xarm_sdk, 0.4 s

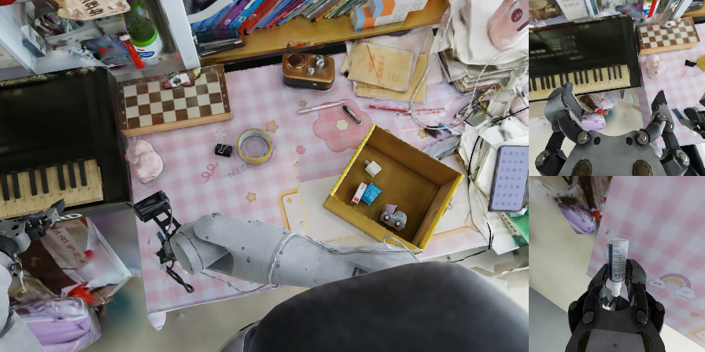R 350 231 68, 18 41 -90, 42 -85 -31, 30. L 458 458 239, 80 -10 -59, -14 -99 -2, 121. Camera 191 51 1032, 28 -6 -96, -20 -98 0
right.set_servo_cartesian([350.0, 231.0, 68.1, -161.1, -18.7, 19.8])
right.set_gripper_position(209)
left.set_servo_cartesian([458.3, 458.3, 238.7, -178.1, -53.8, -9.6])
left.set_gripper_position(850)

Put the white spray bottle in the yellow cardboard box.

right.set_servo_cartesian([353.8, 230.4, 80.2, -161.3, -19.5, 20.1])
right.set_gripper_position(0)
left.set_servo_cartesian([458.1, 458.3, 238.5, -178.1, -53.8, -9.6])
